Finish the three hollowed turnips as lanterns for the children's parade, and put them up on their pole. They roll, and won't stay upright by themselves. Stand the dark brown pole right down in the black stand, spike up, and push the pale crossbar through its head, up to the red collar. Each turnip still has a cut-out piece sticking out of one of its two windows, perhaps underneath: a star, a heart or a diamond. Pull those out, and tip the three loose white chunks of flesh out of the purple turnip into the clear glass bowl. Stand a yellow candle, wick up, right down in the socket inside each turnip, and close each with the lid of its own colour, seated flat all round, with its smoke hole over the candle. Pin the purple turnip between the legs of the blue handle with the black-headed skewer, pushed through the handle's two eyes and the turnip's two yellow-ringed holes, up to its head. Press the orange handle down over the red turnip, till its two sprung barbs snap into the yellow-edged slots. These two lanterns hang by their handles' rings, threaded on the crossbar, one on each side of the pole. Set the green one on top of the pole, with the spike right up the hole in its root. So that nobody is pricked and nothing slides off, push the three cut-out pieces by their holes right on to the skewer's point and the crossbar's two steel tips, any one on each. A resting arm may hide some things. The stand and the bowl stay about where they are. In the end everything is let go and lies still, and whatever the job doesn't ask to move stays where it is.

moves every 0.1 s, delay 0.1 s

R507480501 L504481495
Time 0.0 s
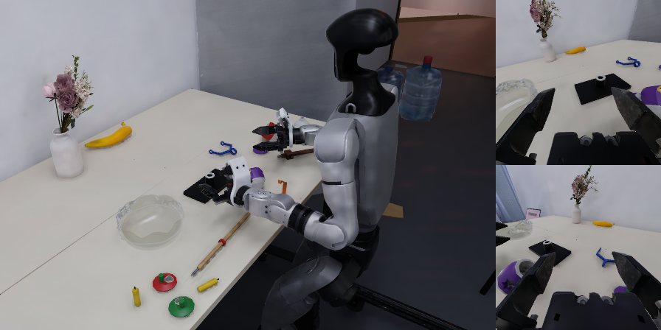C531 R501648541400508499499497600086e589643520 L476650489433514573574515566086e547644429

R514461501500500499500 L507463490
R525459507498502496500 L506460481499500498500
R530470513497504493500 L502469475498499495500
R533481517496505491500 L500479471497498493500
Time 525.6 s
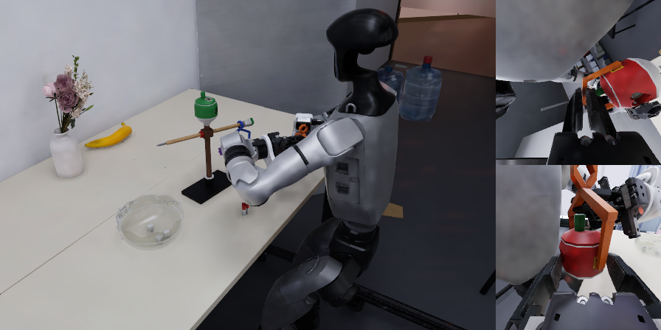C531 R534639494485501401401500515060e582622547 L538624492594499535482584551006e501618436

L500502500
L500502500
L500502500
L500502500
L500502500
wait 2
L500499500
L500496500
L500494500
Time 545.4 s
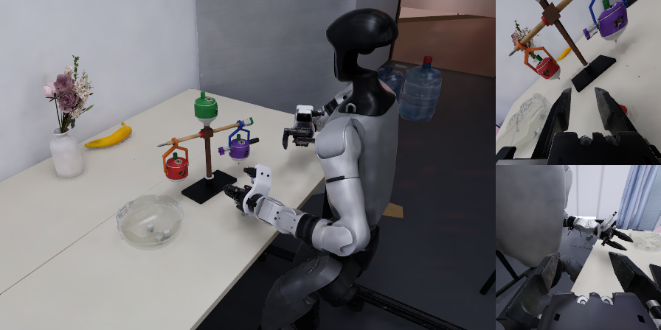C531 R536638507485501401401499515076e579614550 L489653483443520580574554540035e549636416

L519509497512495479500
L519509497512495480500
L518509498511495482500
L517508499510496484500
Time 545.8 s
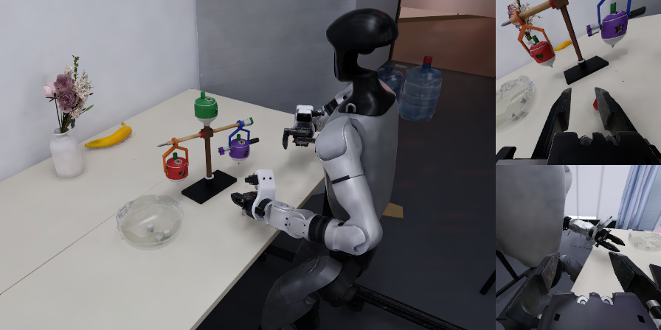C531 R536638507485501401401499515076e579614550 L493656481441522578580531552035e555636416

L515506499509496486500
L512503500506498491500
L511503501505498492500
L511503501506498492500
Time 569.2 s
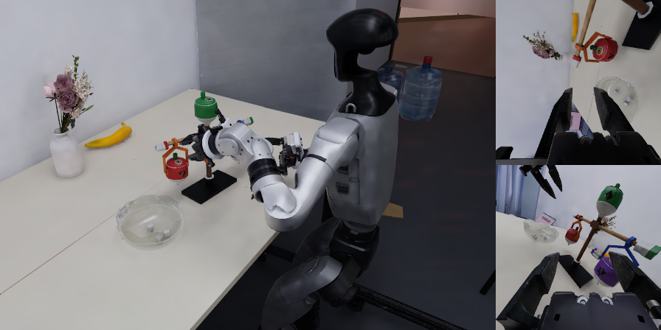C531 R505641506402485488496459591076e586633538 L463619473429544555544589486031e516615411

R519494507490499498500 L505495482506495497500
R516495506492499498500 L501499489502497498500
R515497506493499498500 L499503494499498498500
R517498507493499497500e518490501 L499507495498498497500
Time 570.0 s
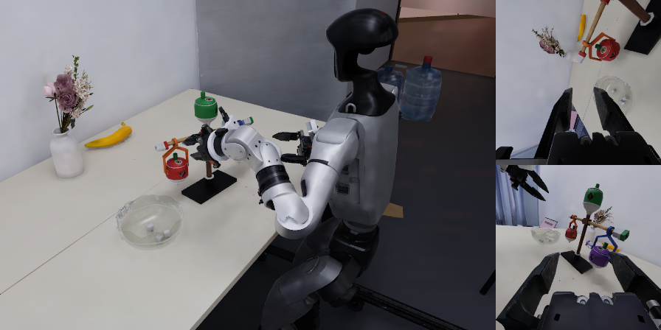C531 R516638512401488489492475597076e597625541 L465615469428539557545589496031e520618409

R510501504496500498500 L498508495498498497500
R510500504496500498500 L498508495498498497500
R508501503497500498500 L498508495498498497500
R505501502 L499507495498498497500
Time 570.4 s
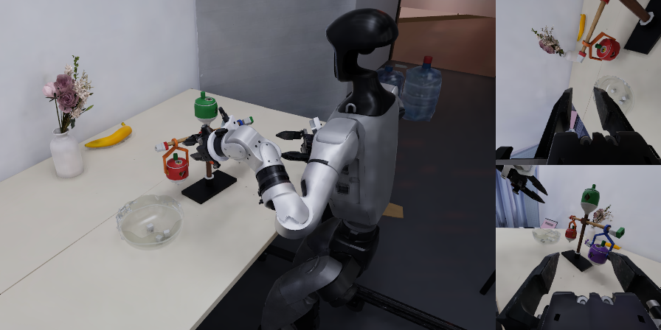C531 R519638513401489489492479597076e599623541 L465616469428540556546589496031e521618409

R503502501 L499505497
R503503501 L500503498
R503503501 L500502499
R503503501
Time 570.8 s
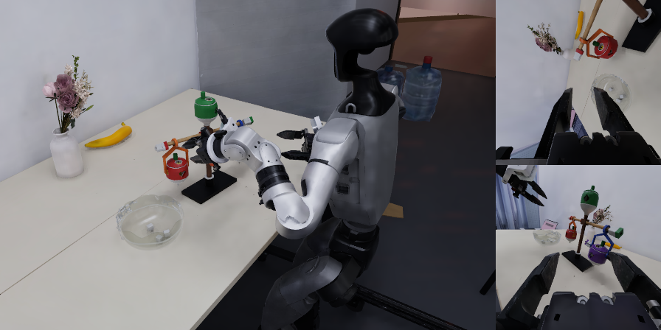C531 R519637513401489489492480598076e600623541 L465617468428542555548588495031e521618409

R503503501
R503503501
R503503501
R503503501
R503503501
R503503501
R503503501
R502502501
R501501501
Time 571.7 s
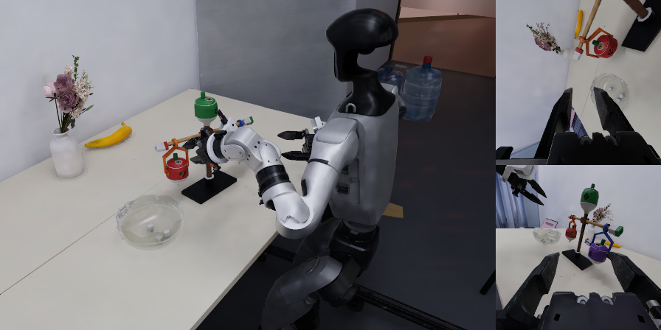C531 R520638513401490489492480598076e600623541 L464617468428543555548588495031e521618409

hold
hold
hold
hold
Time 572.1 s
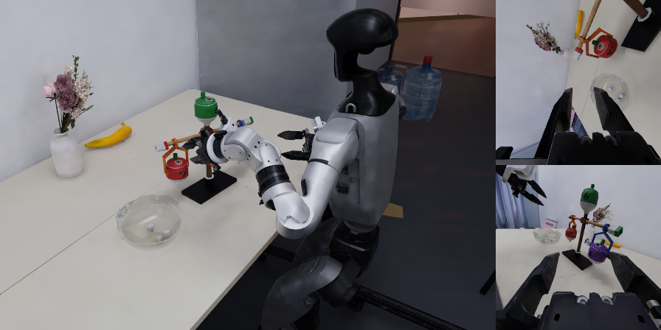C531 R520638513401490489491480598076e600623541 L464617468428543555548588495031e521618409

hold
hold
hold
hold
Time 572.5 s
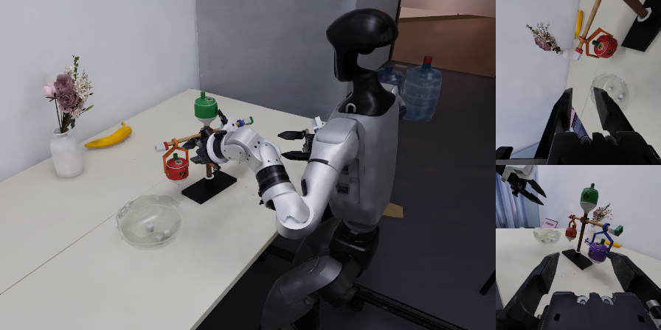C531 R520638513401490489491480598076e600622541 L465617468428543555548588495031e521618409

hold
hold
hold
hold
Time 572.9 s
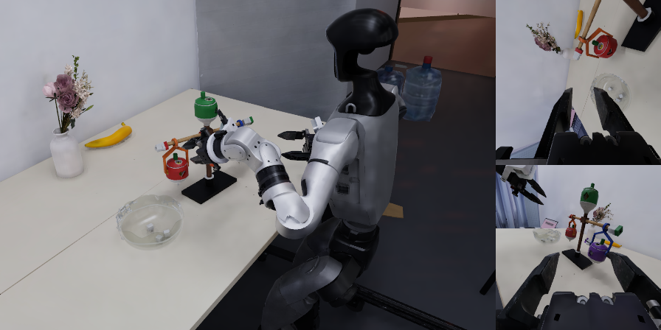C531 R520638513401490489492480598076e600622541 L465617468428543555548588495031e521618409

hold
hold
hold
hold
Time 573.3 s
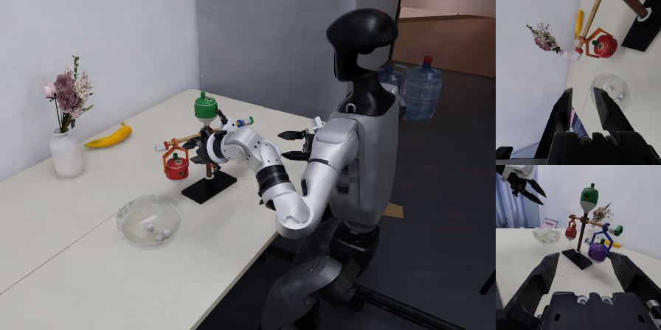C531 R520638513401490489492480598076e600622541 L465617468428543555548588495031e521618409

done
